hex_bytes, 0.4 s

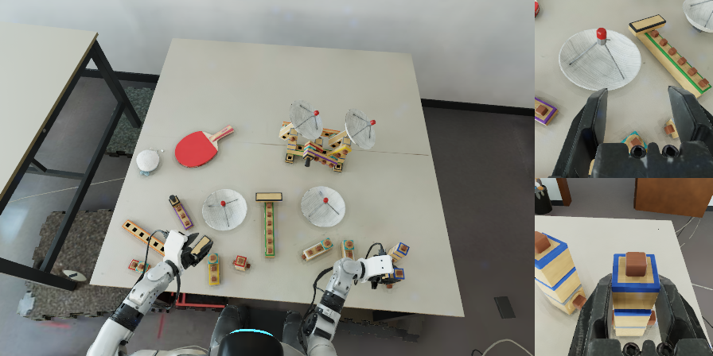R 404 961 182, 96 26 -5, -5 -1 -100, 31. L -178 887 265, 54 40 74, 84 -18 -51, 51. Camera 1050, 1 88 47, 100 -1 0

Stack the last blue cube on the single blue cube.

7B37FE8127EC7E87E7FFF800800800800800800636
